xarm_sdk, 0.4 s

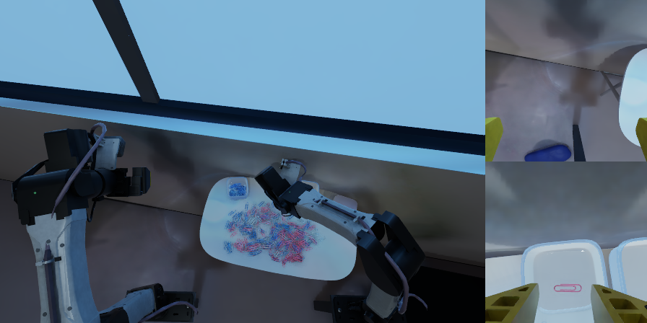R 373 -76 67, 58 -15 -80, -25 -97 0, 37. L 280 359 317, 48 2 -88, 3 -100 0, 94. Camera 27 55 898, 46 2 -89, 2 -100 -1
right.set_servo_cartesian([372.9, -75.5, 66.6, 179.9, -37.1, -14.5])
right.set_gripper_position(337)
left.set_servo_cartesian([280.3, 359.3, 316.8, -179.7, -28.8, 1.5])
left.set_gripper_position(850)

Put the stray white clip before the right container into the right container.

right.set_servo_cartesian([341.2, -82.3, 80.2, 180.0, -35.0, -19.3])
right.set_gripper_position(383)
left.set_servo_cartesian([280.4, 359.3, 317.0, -179.7, -28.8, 1.5])
